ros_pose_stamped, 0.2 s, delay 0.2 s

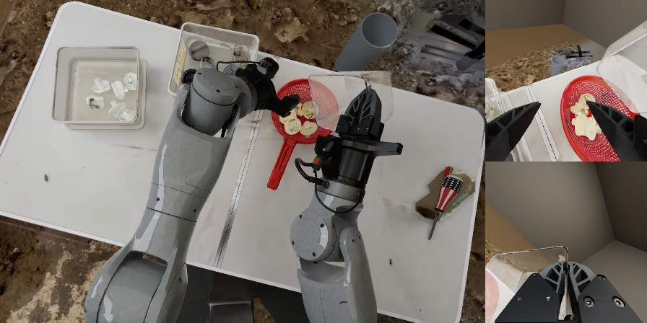R 462 -242 279, 94 -31 11, -27 -52 81, 3. L 556 -131 92, 40 -65 -65, -73 -65 21, 78. Camera 295 -2 718, 13 -5 -99, -2 -100 5
right_pose: {position: {x: 0.4617, y: -0.2419, z: 0.2790}, orientation: {x: 0.632, y: 0.207, z: 0.602, w: 0.441}}
right_gripper: {position: 0.0027}
left_pose: {position: {x: 0.5555, y: -0.1312, z: 0.0925}, orientation: {x: 0.845, y: -0.331, z: 0.334, w: 0.254}}
left_gripper: {position: 0.0777}

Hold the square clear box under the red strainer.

right_pose: {position: {x: 0.4269, y: -0.3380, z: 0.2419}, orientation: {x: 0.792, y: 0.054, z: 0.550, w: 0.261}}
right_gripper: {position: 0.0000}
left_pose: {position: {x: 0.5493, y: -0.1048, z: 0.1608}, orientation: {x: 0.849, y: -0.313, z: 0.348, w: 0.246}}
left_gripper: {position: 0.0784}
